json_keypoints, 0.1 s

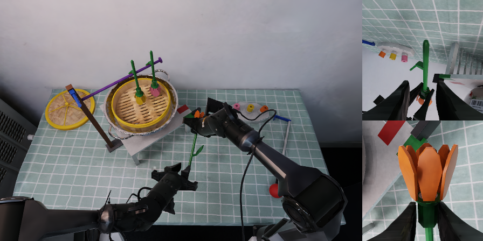R 340 -69 166, 34 24 -91, -16 -94 -31, 19. L 193 -18 171, 69 -41 -59, 32 91 -25, 26. Camera -17 -15 849, 50 1 -87, 1 -100 0
{"right": {"points": [299.1, -97.8, 274.9, 343.4, -51.0, 171.9, 337.2, -87.3, 160.0]}, "left": {"points": [109.6, 30.9, 242.7, 200.2, 3.1, 165.5, 185.5, -38.9, 177.2]}}

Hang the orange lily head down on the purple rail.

{"right": {"points": [299.9, -99.6, 283.7, 346.3, -60.9, 179.5, 343.3, -79.6, 173.2]}, "left": {"points": [109.7, 31.0, 242.8, 200.5, 3.6, 165.6, 185.4, -39.5, 177.5]}}
